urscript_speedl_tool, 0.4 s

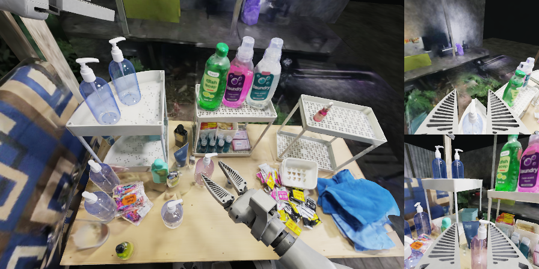R 87 533 233, -61 19 77, 79 1 62, 64. L -213 190 451, 48 46 74, 84 0 -54, 64. Camera 753, 8 82 57, 100 -10 0

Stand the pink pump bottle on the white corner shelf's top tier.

speedl(in_tool([-0.055, 0.027, -0.019, -0.07, -0.02, 0.01]), a=5) # right
rq_move(115) # right
speedl(in_tool([0.000, 0.000, 0.000, 0.00, 0.00, 0.00]), a=5) # left
rq_move(115) # left
